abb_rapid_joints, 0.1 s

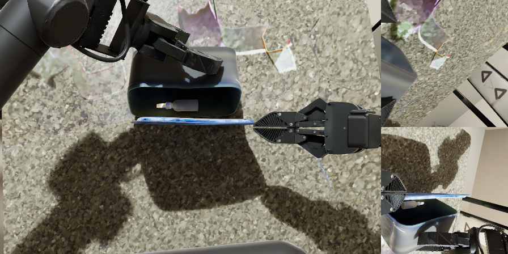R joints -1 -79 34 -119 -27 -9 35, 329 -134 149, 14 83 -54, 97 -2 22, 2. L joints -50 22 -49 -79 60 67 -24, 469 -52 96, 0 -76 -65, -68 -48 56, 108. Camera 145 4 894, 23 -3 -97, -1 -100 2
T_ROB_R: MoveAbsJ [-1.5,-79.0,34.5,-118.8,-27.4,-8.9,35.0], vmax, fine, tool0;
T_ROB_R: g_MoveTo 2.2;
T_ROB_L: MoveAbsJ [-50.1,22.1,-49.4,-79.3,59.8,67.1,-23.7], vmax, fine, tool0;
T_ROB_L: g_MoveTo 108.0;

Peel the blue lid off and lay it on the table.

T_ROB_R: MoveAbsJ [-1.5,-79.0,34.5,-118.9,-27.4,-8.9,34.9], vmax, fine, tool0;
T_ROB_R: g_MoveTo 0.0;
T_ROB_L: MoveAbsJ [-49.9,22.4,-50.3,-78.7,59.5,67.8,-22.6], vmax, fine, tool0;
